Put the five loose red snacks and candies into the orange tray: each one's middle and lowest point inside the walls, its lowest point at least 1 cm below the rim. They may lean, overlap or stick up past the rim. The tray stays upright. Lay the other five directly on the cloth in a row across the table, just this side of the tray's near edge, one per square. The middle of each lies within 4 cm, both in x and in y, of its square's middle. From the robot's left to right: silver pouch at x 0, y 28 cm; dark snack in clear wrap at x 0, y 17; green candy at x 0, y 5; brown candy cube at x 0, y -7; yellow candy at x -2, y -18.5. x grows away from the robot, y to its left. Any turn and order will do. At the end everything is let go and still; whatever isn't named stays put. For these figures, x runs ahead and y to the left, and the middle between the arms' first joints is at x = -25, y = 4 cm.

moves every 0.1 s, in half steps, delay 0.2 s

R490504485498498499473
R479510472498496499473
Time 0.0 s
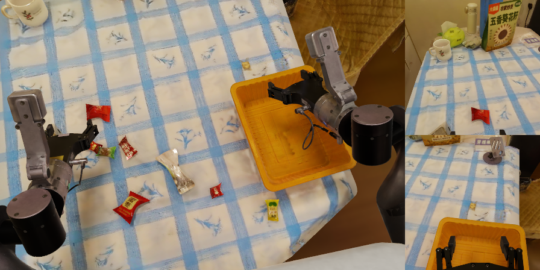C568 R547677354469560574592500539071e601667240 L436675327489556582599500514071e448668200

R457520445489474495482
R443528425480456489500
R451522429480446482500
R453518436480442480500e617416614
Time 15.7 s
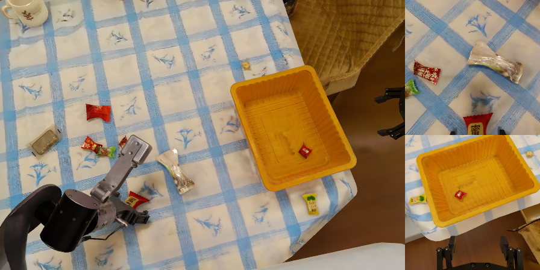C568 R596683335436577506509500600070e647599260 L462713295518594530585501447071e404632214

L504506501500500500488
L504502499501502498488e494488509
L502502499501502498488e494486509
L496500501499500502488
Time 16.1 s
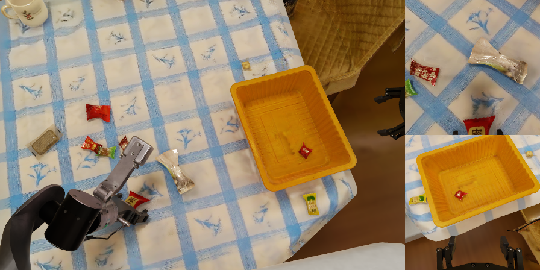C568 R596683335436577506509500600070e647599260 L463716295518594529585500447060e404633216

L500500500500500500488
L504500501500500500488
L502500499500500500488
L502500499500500500494
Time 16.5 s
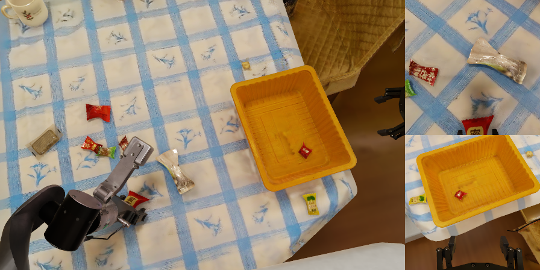C568 R596683335436577506509500600070e647599260 L462716295518594529585500447048e404632216

L501500498500500500494
L501500498500500500494
L501486498500500500504
L500472500
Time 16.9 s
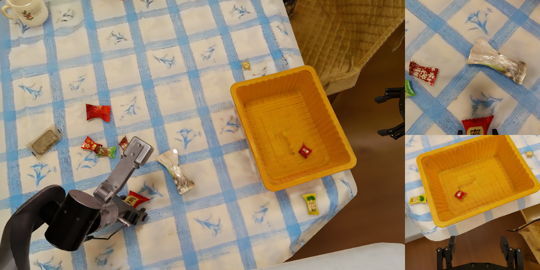C568 R596683335436577506509500600070e647599260 L462716295518594529585500447048e404632216

L502434507
L504404509502502501500
L531396531507508498500e492474529
L554402547509512496500e501486552
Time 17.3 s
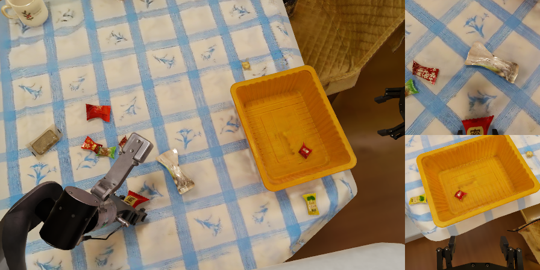C568 R596683335436577506509500600070e647599260 L464705294519594527584499446048e403630218

L585434564514518495500
L604466575515522491500
L613490573511524490500
L612496575511524490500e546502601
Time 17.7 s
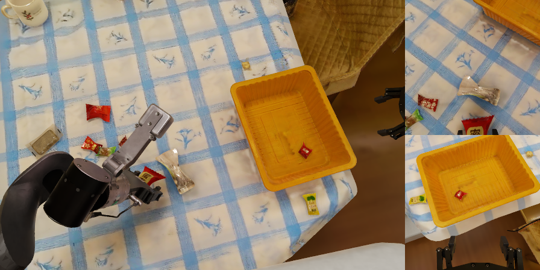C568 R596683335436577506509500600070e647599260 L476692304525592532579500439048e405629228

L615496574511524490500e548486602
L608496576510522492500
L611498575509522490500
L611498573509522490500
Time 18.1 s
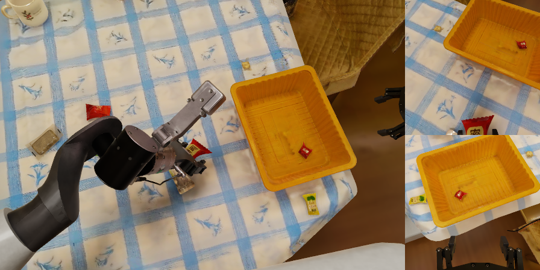C568 R596683335436577506509500600070e647599260 L500691319537587533567500426048e415631247

L609498574508522492500
L611498575509524490500e585474578
L609508574507522489500
L603520573506518491500
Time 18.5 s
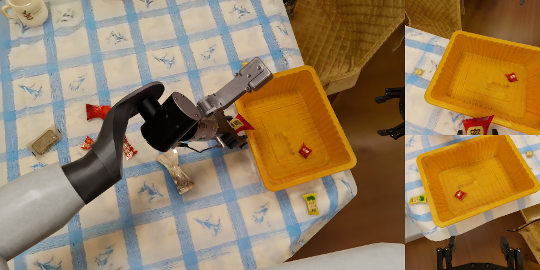C568 R596683335436577506509500600070e647599260 L524691334550581531554499416048e430629264

L578550556505512495500
L554574539502508499500
L525582517
L507572504
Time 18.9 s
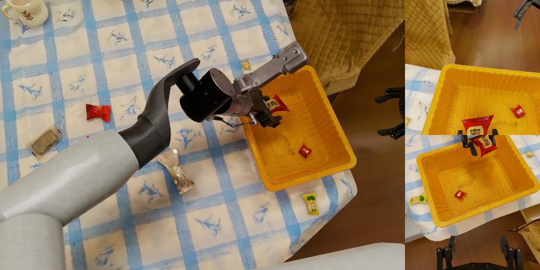C568 R596683335436577506509500600070e647599260 L543697346558576528543500409048e448628274

L498552499
L501532498e515522491
L502514501500500500515
L504506499499498498515
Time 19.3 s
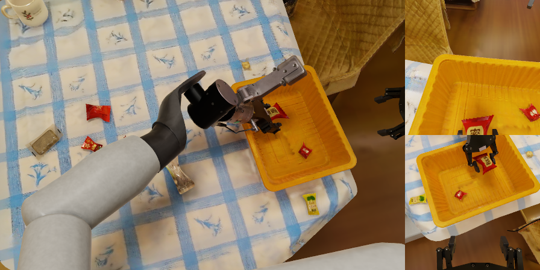C568 R596683335436577506509500600070e647599260 L544710348558577527541501409048e456632274

L502502501500500500510
hold
hold
hold
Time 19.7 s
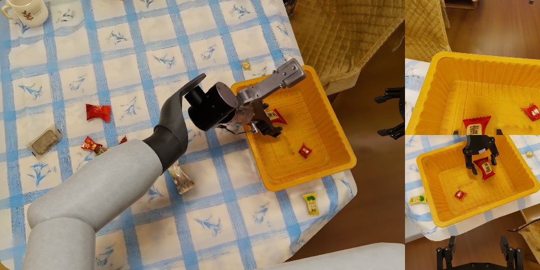C568 R596683335436577506509500600070e647599260 L545711348558577527542500409061e457634273

hold
L500480500
L500460500
L477426500501498498500
L451406497500496500500
L410418497501494504500
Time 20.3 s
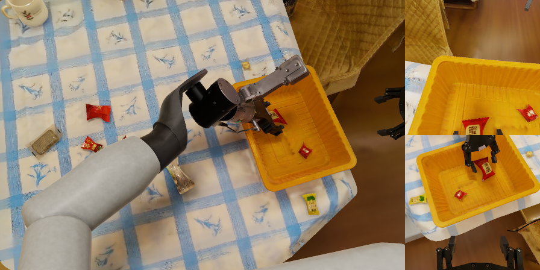C568 R596683335436577506509500600070e647599260 L544706347558577526542500409061e454632273

L385436490499492504500
L365464487498488508500
L363476486497486510500e412490450
L363488485496486509500e422494444
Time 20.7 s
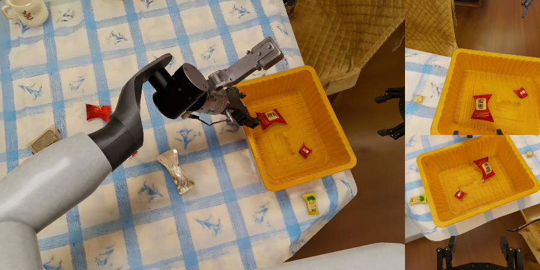C568 R596683335436577506509500600070e647599260 L525692345554579528546500411061e436626269

L364494483494486507500
L362500480494484507500
L361498484496484509500
L362498482494486509500
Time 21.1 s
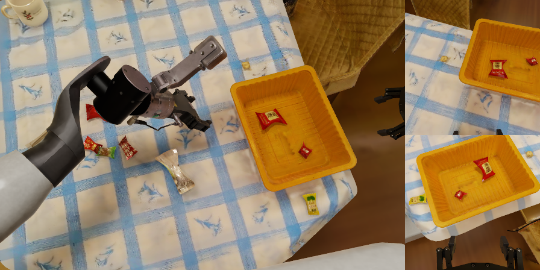C568 R596683335436577506509500600070e647599260 L497690341546583530555500416061e420622259

L362498482494486509500
L360498484494484509500
L362498482494484509500
L357498485494484509500
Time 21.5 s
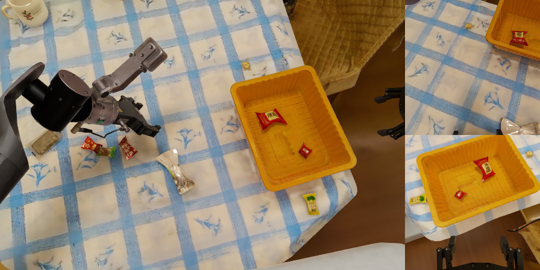C568 R596683335436577506509500600070e647599260 L469690337538587530563499422061e409617248

L358498483494486509500e476488457
L358504483494484509500e481492462
L362508482494482507500
L362524482494486509500
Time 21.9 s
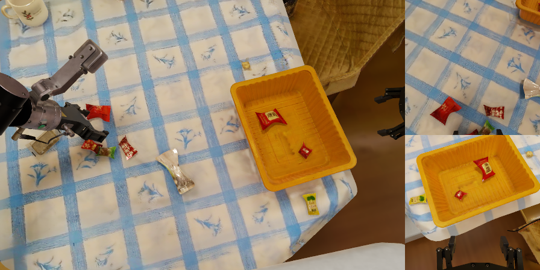C568 R596683335436577506509500600070e647599260 L441690334530591529570500429061e404613240

L366534483494488507500
L392558486495490503500
L414574488497492503500
L457568489
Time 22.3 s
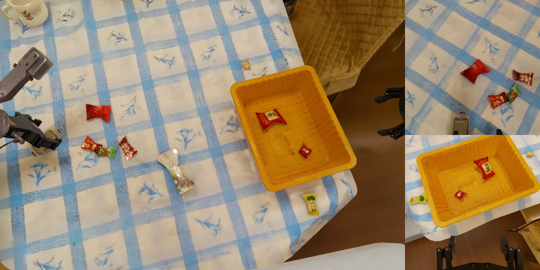C568 R596683335436577506509500600070e647599260 L414696331523593528576500435061e402612237

L485550494
L498524499
L501508498
hold
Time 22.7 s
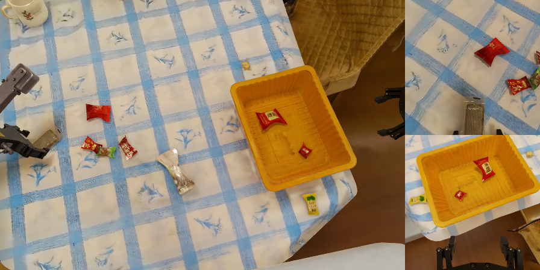C568 R596683335436577506509500600070e647599260 L406707329521594527578500437061e404616239

hold
L505512512500504500510
L510524523500510500510
L513536522498514499506
L508540517498516499500
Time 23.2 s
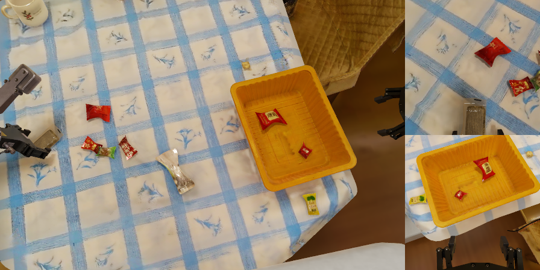C568 R596683335436577506509500600070e647599260 L406708331522594527576501435067e405617241

L502532507498508499494
L500524500500502500494
L499512498500500500488
L500504500500500500488
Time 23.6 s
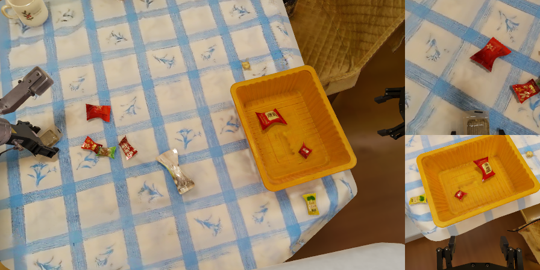C568 R596683335436577506509500600070e647599260 L408715334525594524570500429067e410620248

L500500500500500500488
L500500500500500500488
L500500500500500500488
L500500500500500500488
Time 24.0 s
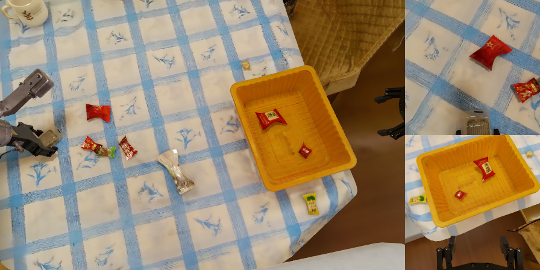C568 R596683335436577506509500600070e647599260 L408716334525594524570500429051e410621248

L500500500500500500488
L500500500500500500494
L500488500500500500494
L500474500500500500494
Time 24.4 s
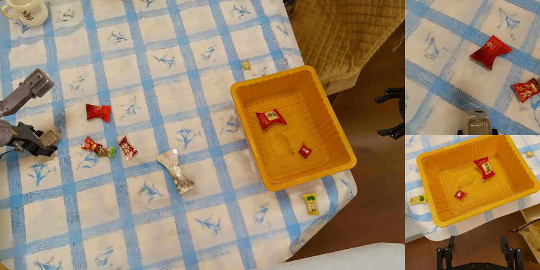C568 R596683335436577506509500600070e647599260 L408716334525594524570500429048e410620247

L519460484500502500504
L540456467500506500500
L571464444502522501500
L591474429502536501500
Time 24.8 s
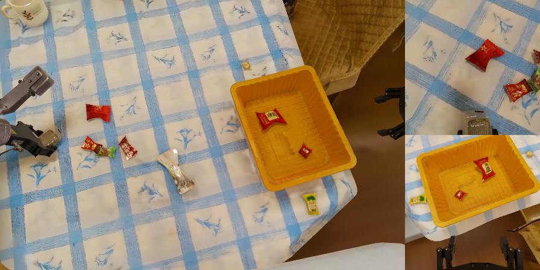C568 R596683335436577506509500600070e647599260 L412710330525594523569499428048e406617242

L601486417500546500500
L603492416501552498500
L603494416499552498500
L603496416498552499500
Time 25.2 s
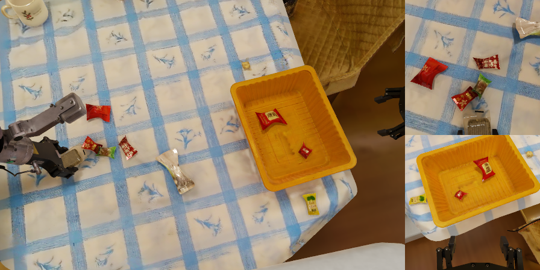C568 R596683335436577506509500600070e647599260 L429706317530594517548500412048e401613233

L603498416500552500500e497506481
L603498416501552498500e499510487
L605502414501550498500
L605506414500552500500
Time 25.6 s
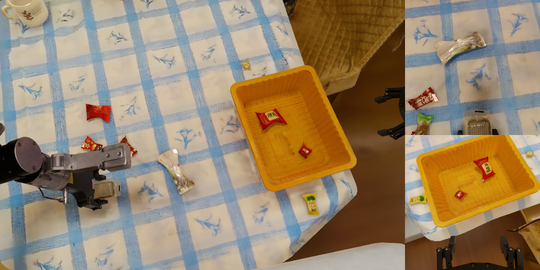C568 R596683335436577506509500600070e647599260 L452706297534594502507500400048e400613230

L598512418499542498500
L590516427499530498500
L564528447498516499500
L545536464498508499500
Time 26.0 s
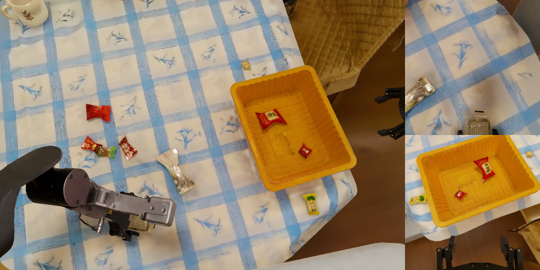C568 R596683335436577506509500600070e647599260 L469708283533594494480501402048e401615231

L521532483
L508526492
L500516500500500500515
L501508498500500500515
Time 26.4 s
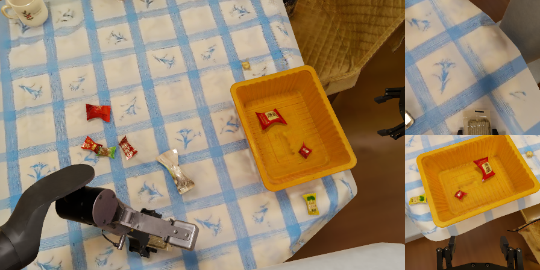C568 R596683335436577506509500600070e647599260 L477714277533594491474500403048e402618234

L500504500500500500510
hold
hold
hold
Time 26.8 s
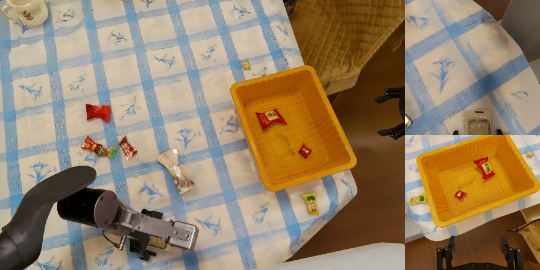C568 R596683335436577506509500600070e647599260 L477715277533594491474500403061e403619234

hold
L500482500
L500466500
L485454527
L468452551502500501500
L442466586506500508494
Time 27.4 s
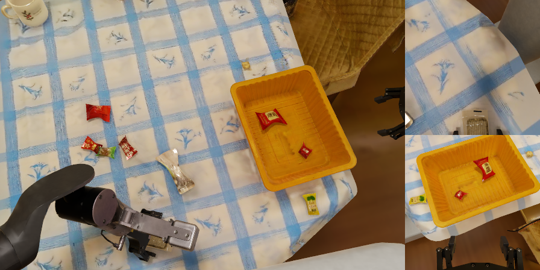C568 R596683335436577506509500600070e647599260 L477712277533594490474499403061e402617234

L427478605505500512494
L424486614505498512488
L424492616507498512491
L422496614505498514495
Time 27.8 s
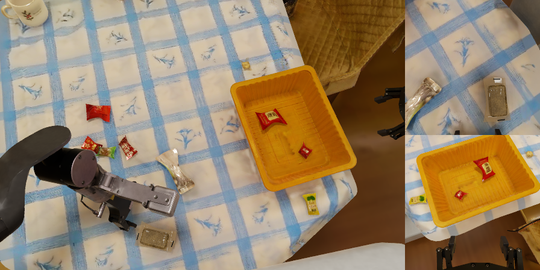C568 R596683335436577506509500600070e647599260 L465706293528596491473499404055e404614239

L422498614505498514500
L431500604506498510500
L439502591502498507500
L458506563e533490546
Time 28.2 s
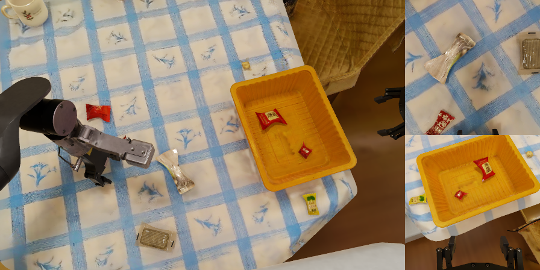C568 R596683335436577506509500600070e647599260 L449706316520598494473500404048e409613250

L477508539e524488533
L485506517
L494500507
L499498504
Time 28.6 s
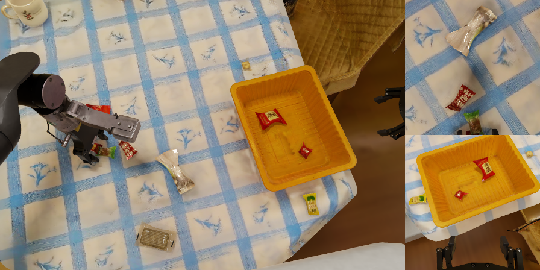C568 R596683335436577506509500600070e647599260 L442708327517598495474499403048e415613258

hold
hold
hold
L508510500502500501507
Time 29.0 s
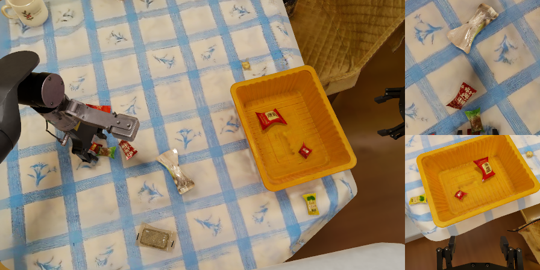C568 R596683335436577506509500600070e647599260 L442708327517598495474500403048e416613258

L515524498502500501507
L517536492498502499505
L512542493
L505532497499500502494
L501522496499500502494e508496508
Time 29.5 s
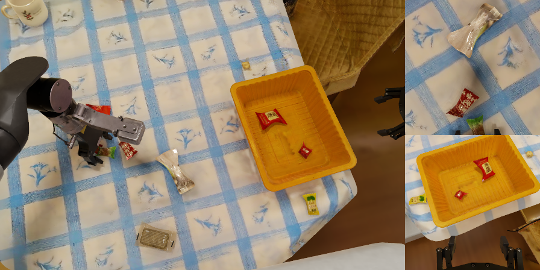C568 R596683335436577506509500600070e647599260 L444713327518598496474500403055e417614259

L501510498500500500488e504490507
L494502498499500502488
L498500499500500500488
L498500499500500500488
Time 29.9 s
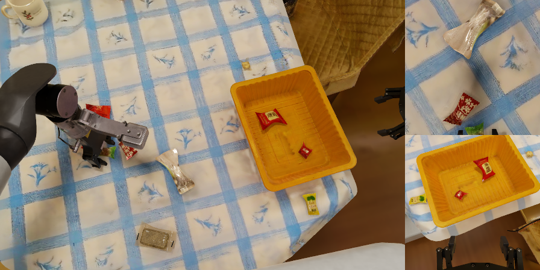C568 R596683335436577506509500600070e647599260 L445716327517598496474500403044e418615260

L498500499500500500488
L498500499500500500488
L500500500500500500488
L500500500500500500488
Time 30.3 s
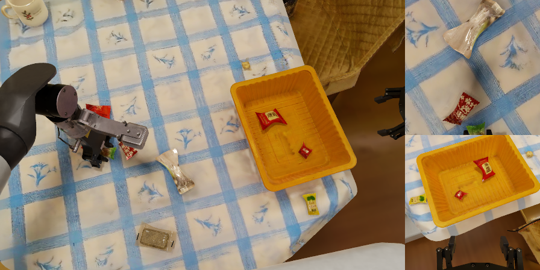C568 R596683335436577506509500600070e647599260 L445716327517598496474500404028e418615261

L500500500500500500494
L500486500500500500494
L500472500500500500494
L520454487500500500504
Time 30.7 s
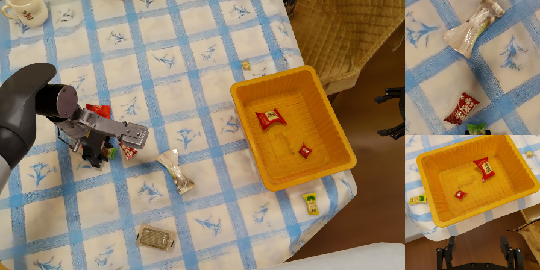C568 R596683335436577506509500600070e647599260 L445716327517598496474500404025e418614260

L543442472
L577450450501508498500
L600464435500512500500e485468488
L613480426500512500500e494476498
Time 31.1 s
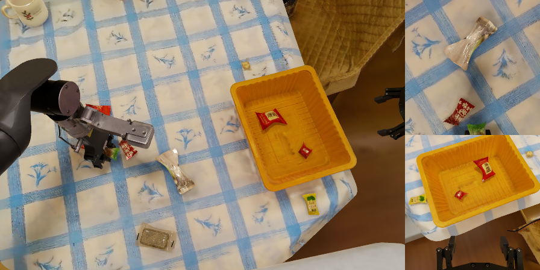C568 R596683335436577506509500600070e647599260 L452706321517599495474500404025e414609258

L609488423500512500500
L610496420499514498500
L614498421499514498500
L617506419498512499500
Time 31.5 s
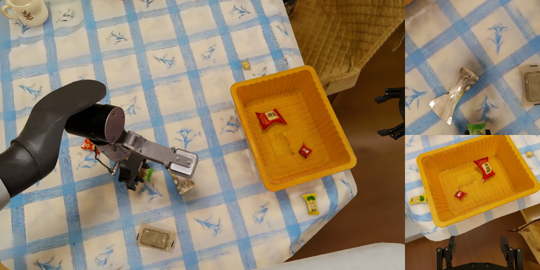C568 R596683335436577506509500600070e647599260 L474703307516599495467500406025e414607258

L617510419500512500500
L606520427499512498500
L595528432499510498500
L564540453499506498500
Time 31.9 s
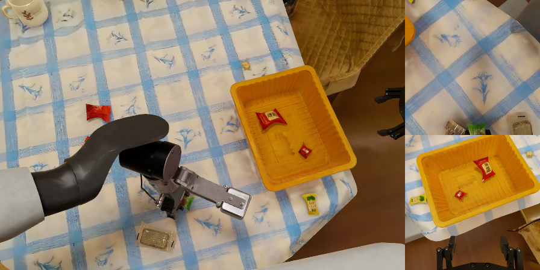C568 R596683335436577506509500600070e647599260 L494705294515599494461500408025e419610262

L542550468
L516542486
L506528491
L502516499500500500515
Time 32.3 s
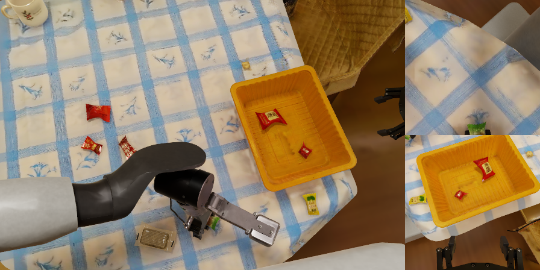C568 R596683335436577506509500600070e647599260 L505713286516598493458500409025e425617266

L501508496500500500515
L501504498500502500510
hold
hold
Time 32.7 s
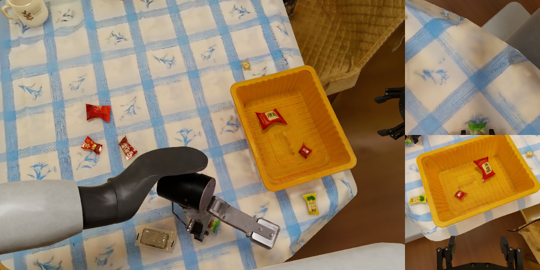C568 R596683335436577506509500600070e647599260 L506716285516598493458500409038e426618266

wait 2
L502480499
L501460498
L487438526502514501524
L470430552502528501524
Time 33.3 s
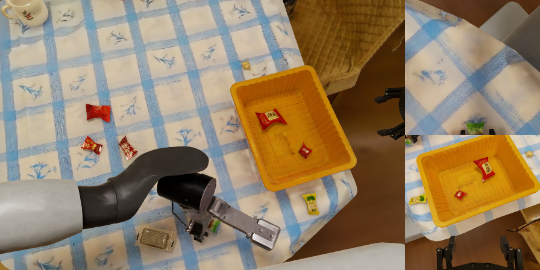C568 R596683335436577506509500600070e647599260 L506714285516598492457499410039e426617267

L444450595504546501514
L427474619504560501500
L423494618502554501500
L430504608502546501500
